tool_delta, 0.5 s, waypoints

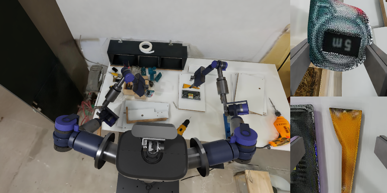R 407 1226 824, -34 94 8, 20 -1 98, 70. L 18 1150 683, 50 87 -4, -8 0 -100, 47. Camera 1314, 0 87 49, 100 0 0

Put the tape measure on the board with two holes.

R512495502500499501499 L503502501500500500487
